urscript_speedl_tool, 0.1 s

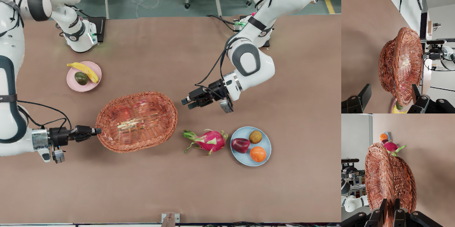R -323 826 231, 87 42 26, -41 91 -11, 13. L 47 799 339, -87 42 -25, -40 -91 -12, 66. Camera 1045, -2 94 35, 100 2 0

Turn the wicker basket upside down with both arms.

speedl(in_tool([0.000, 0.000, 0.000, 0.00, 0.00, 0.00]), a=5) # right
rq_move(255) # right
speedl(in_tool([0.000, 0.000, 0.000, 0.00, 0.00, 0.00]), a=5) # left
rq_move(56) # left
